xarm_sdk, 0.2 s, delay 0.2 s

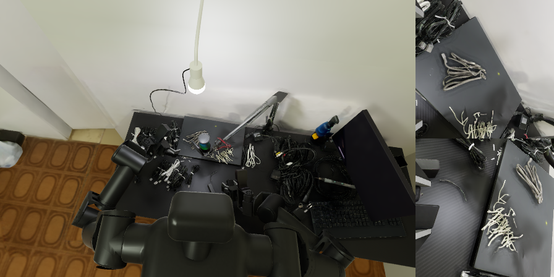R 294 -114 88, 52 35 -78, 33 -92 -20, 52. L 463 173 156, 50 -50 -71, -71 -71 0, 107. Camera 4 -14 1261, 41 2 -91, 9 -100 2
right.set_servo_cartesian([294.5, -114.2, 88.3, -165.8, -36.8, 10.9])
right.set_gripper_position(411)
left.set_servo_cartesian([462.8, 173.3, 156.4, -179.8, -44.9, -45.2])
left.set_gripper_position(850)

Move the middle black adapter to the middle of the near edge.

right.set_servo_cartesian([307.6, -106.9, 89.1, -175.9, -36.4, 25.0])
right.set_gripper_position(84)
left.set_servo_cartesian([462.9, 173.4, 156.5, -179.9, -44.9, -45.2])
left.set_gripper_position(848)
